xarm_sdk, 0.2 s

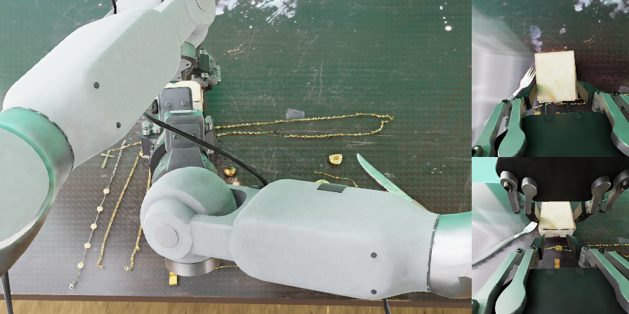R 715 85 38, 81 0 -59, -1 -100 -1, 45. L 756 83 37, 34 0 -94, -1 -100 0, 69. Camera 106 69 885, 53 -6 -85, -11 -99 0
right.set_servo_cartesian([714.5, 84.8, 38.4, -179.1, -54.1, -1.0])
right.set_gripper_position(381)
left.set_servo_cartesian([756.4, 82.8, 36.9, -179.8, -19.7, -0.9])
left.set_gripper_position(588)

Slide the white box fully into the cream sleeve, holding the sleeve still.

right.set_servo_cartesian([720.6, 85.0, 38.5, -178.9, -54.1, -1.2])
right.set_gripper_position(376)
left.set_servo_cartesian([756.8, 83.6, 37.3, -179.7, -19.8, -0.9])
left.set_gripper_position(465)
